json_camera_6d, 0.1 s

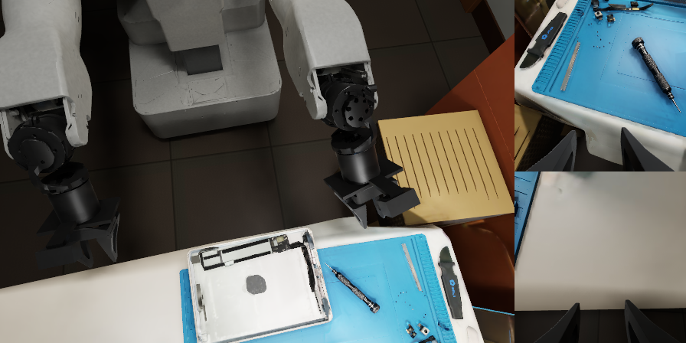R -261 143 500, 10 88 47, -98 18 -12, 35. L 196 77 512, 36 82 45, -90 43 -6, 35. Base. Camera 591, 0 -30 -95
{"right": {"position": [-0.261, 0.143, 0.500], "rotation": [0.193, 0.446, -0.874, -0.976, 0.180, -0.124], "gripper": 0.035}, "left": {"position": [0.196, 0.077, 0.512], "rotation": [0.243, 0.383, -0.891, -0.902, 0.428, -0.061], "gripper": 0.035}, "base": [0.000, 0.000, 0.000]}

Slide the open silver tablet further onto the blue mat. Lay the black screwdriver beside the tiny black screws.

{"right": {"position": [-0.227, 0.154, 0.497], "rotation": [0.184, 0.462, -0.868, -0.975, 0.198, -0.101], "gripper": 0.035}, "left": {"position": [0.193, 0.096, 0.512], "rotation": [0.298, 0.390, -0.871, -0.877, 0.473, -0.088], "gripper": 0.036}, "base": [0.000, 0.000, 0.000]}
